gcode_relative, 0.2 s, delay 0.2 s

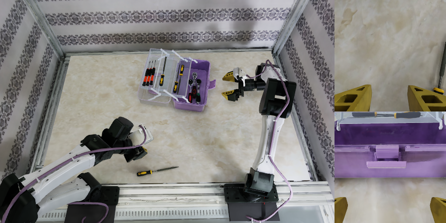R 480 -261 51, 16 95 -28, 98 -17 -2, 84. L 168 113 96, 28 -51 -81, -89 -45 -3, 34. Camera -170 2 965, 49 1 -87, -1 -100 -2

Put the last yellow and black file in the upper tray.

T1 G91 G1 X0.0 Y0.0 Z0.0 A0.0 B0.0 C0.0 S84.4
T2 G91 G1 X-15.4 Y3.6 Z-5.7 A0.0 B0.0 C-2.9 S38.4
